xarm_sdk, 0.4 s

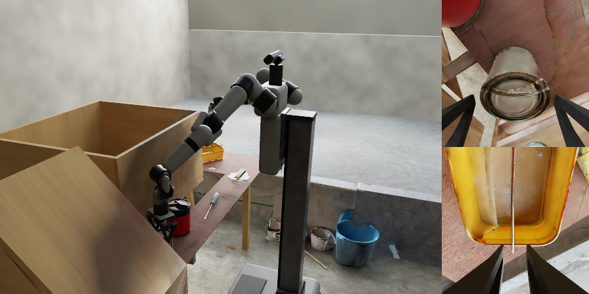R 465 -399 147, 1 0 -100, 77 -64 0, 25. L 255 594 82, 0 1 -100, -86 51 0, 89. Camera -453 1739 919, 35 -87 -34, -93 -38 0
right.set_servo_cartesian([465.1, -398.7, 146.9, 179.7, -0.2, 50.4])
right.set_gripper_position(233)
left.set_servo_cartesian([255.4, 594.3, 82.3, 180.0, 0.6, -120.8])
left.set_gripper_position(844)

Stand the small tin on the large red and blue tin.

right.set_servo_cartesian([465.4, -398.8, 146.8, 179.7, -0.2, 50.4])
right.set_gripper_position(249)
left.set_servo_cartesian([250.8, 589.1, 53.4, 179.5, 0.4, -120.5])
left.set_gripper_position(850)
